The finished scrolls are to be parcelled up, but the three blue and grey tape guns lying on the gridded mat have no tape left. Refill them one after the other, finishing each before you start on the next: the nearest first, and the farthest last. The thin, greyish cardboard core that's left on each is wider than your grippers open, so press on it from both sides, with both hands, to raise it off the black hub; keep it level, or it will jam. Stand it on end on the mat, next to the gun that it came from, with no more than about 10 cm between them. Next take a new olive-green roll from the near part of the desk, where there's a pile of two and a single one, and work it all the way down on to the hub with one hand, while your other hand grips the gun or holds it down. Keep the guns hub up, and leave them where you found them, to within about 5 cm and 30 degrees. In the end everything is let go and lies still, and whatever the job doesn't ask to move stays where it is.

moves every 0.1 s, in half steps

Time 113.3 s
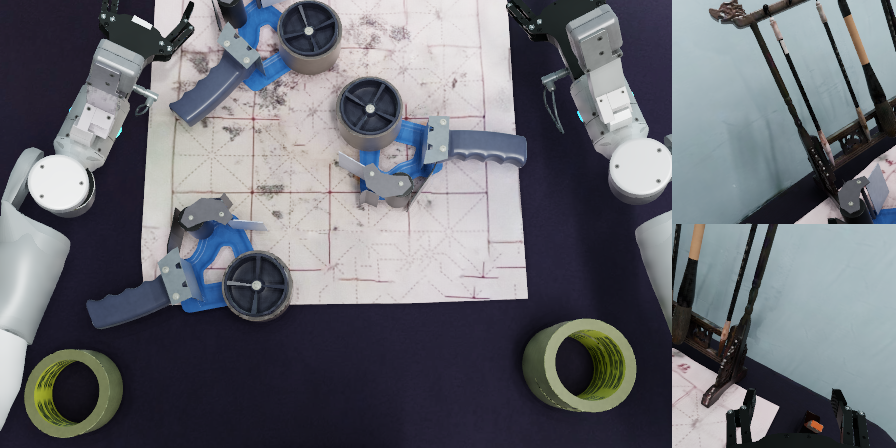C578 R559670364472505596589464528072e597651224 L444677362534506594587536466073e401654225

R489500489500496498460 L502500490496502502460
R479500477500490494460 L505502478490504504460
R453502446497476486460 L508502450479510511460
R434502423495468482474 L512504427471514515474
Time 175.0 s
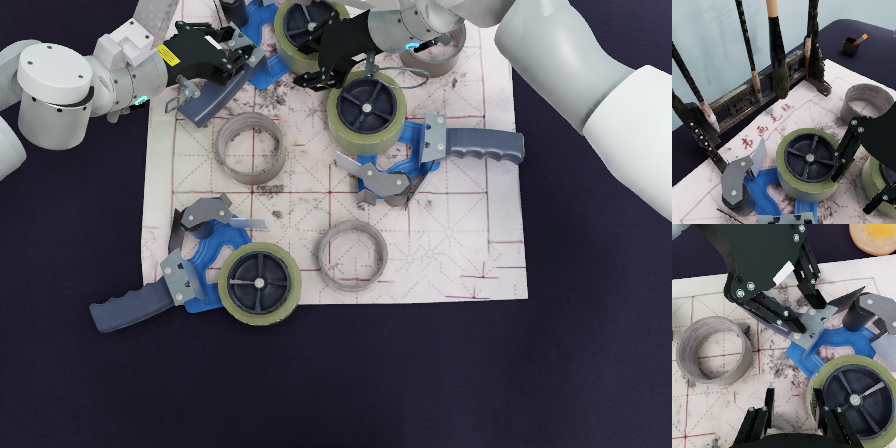C578 R487683341436577508513500599045e579617274 L467680347553566554572500430036e382610253

R552416467502500500536 L449406472504500498540
R576422452502500500518 L428412453502500498526
R582432452502502500507 L422422454502498500514
R574436454 L432428457504498500505
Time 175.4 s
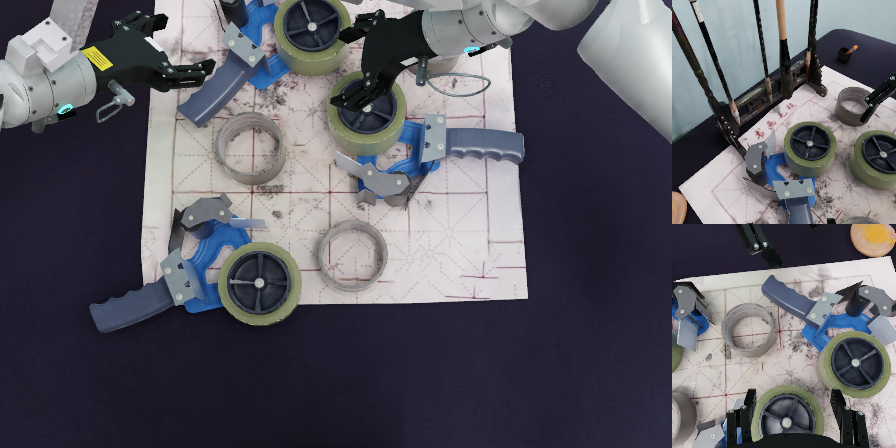C578 R498670333436577508513500599071e595612269 L455667339553566554572499430071e374603241

R550456467 L452448470
R533470482 L469464483
R516486491 L488478495
R506492498 L494486500
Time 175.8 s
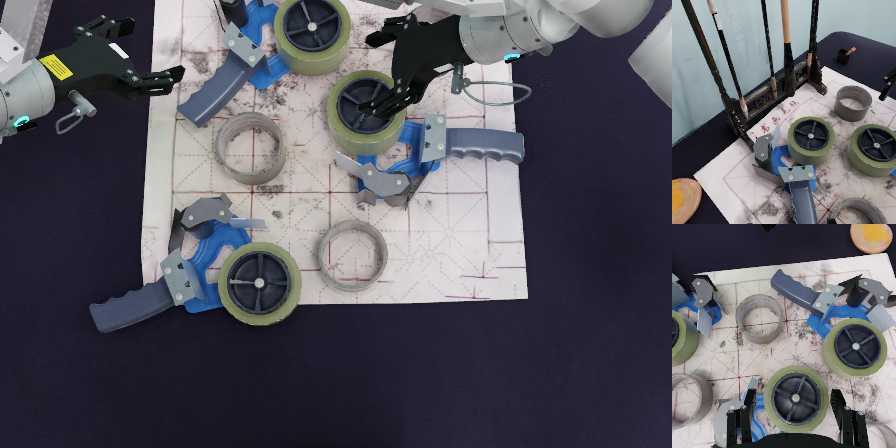C578 R506664328436577509513499599071e603609264 L448661334553565554572500431071e370600232

L500490502
L500492504
L500492504
L500492504
L500494502
L500496502
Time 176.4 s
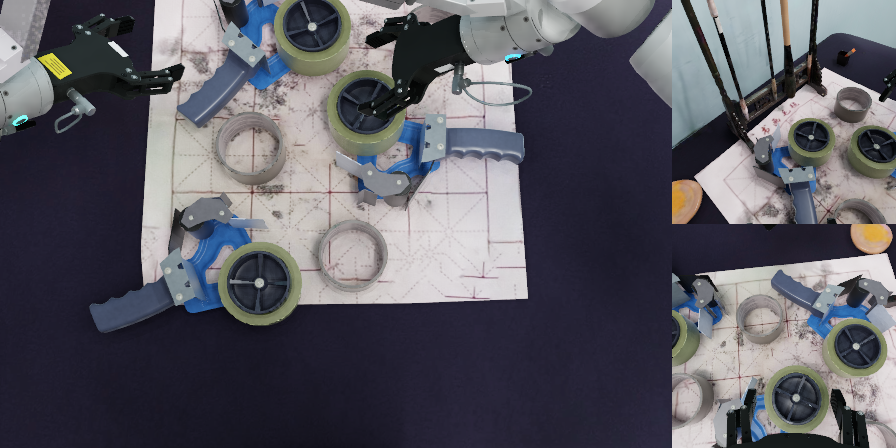C578 R506664328436577509513499599071e603609264 L448660334553565555572500431071e370600232

hold
hold
hold
hold
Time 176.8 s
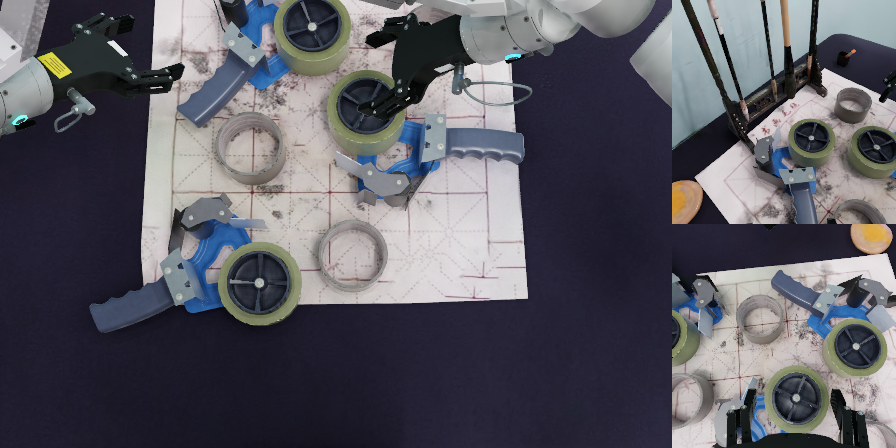C578 R506664328436577509513499599071e603609264 L448660334553565555572500431071e370600232

hold
hold
hold
hold
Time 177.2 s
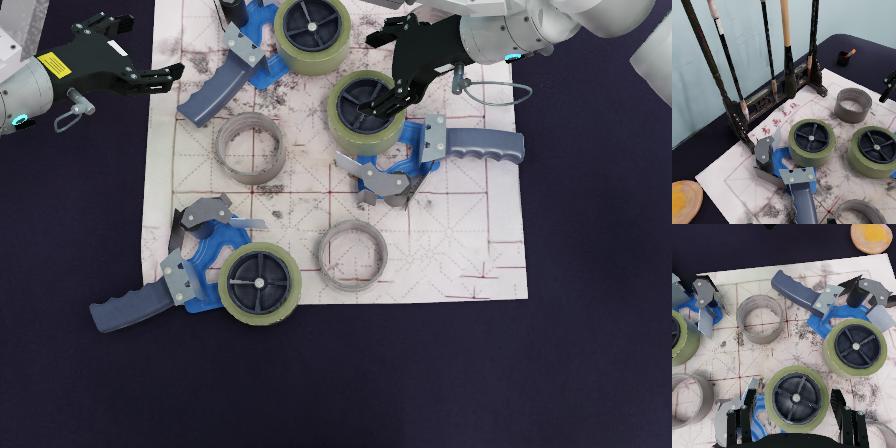C578 R506664328436577509513499599071e603609264 L448660334553565555572500431071e370600232

hold
hold
hold
hold
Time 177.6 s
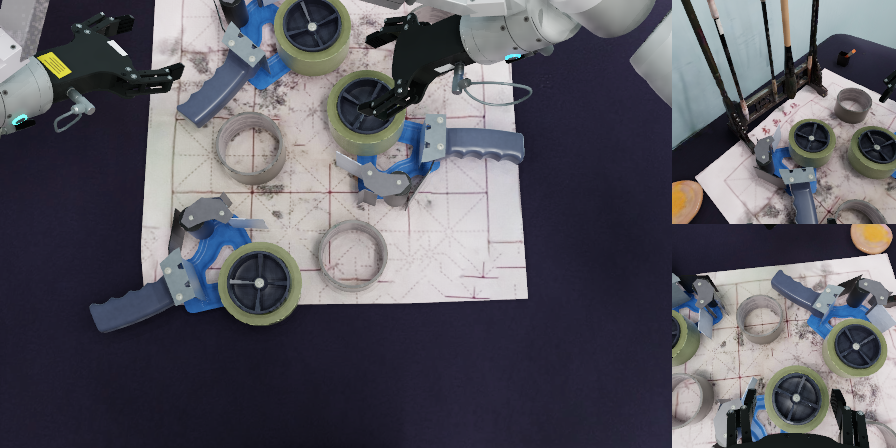C578 R506664328436577509513499599071e603609264 L448660334553565555572500431071e370600232

done
